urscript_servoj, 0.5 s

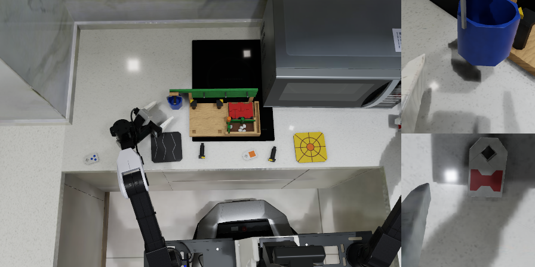R joints -28 152 -136 60 5 -21, 461 -548 48, 26 -3 -96, -10 -99 0, 76. L joints 16 149 -67 -64 -61 12, 516 345 79, 69 -71 -17, -71 -70 1, 79. Camera 59 219 1336, 28 -1 -96, -3 -100 0
servoj([-0.4833, 2.6500, -2.3719, 1.0559, 0.0848, -0.3690]) # right
rq_move(63) # right
servoj([0.2797, 2.5929, -1.1697, -1.1097, -1.0672, 0.2058]) # left
rq_move(55) # left

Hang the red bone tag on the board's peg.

servoj([-0.4868, 2.6201, -2.1655, 0.8778, 0.0823, -0.3734]) # right
rq_move(108) # right
rq_move(53) # left
